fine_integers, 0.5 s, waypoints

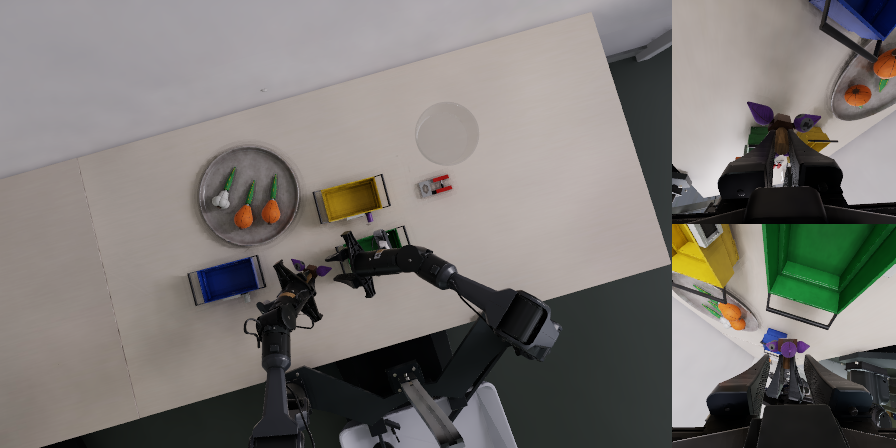R 287 107 127, 11 76 -64, -95 -10 -28, 46. L 281 181 112, 28 -34 -90, 93 33 17, 15. Camera 339 94 1481, 4 -1 -100, -28 -96 0
28744,10699,12719,-18255,14416,5469,4579,28072,18148,11227,15931,21746,-1491,1484

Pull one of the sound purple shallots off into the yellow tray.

28766,11003,12914,-18267,14248,5315,4634,28306,18298,11768,15805,21632,-1254,0
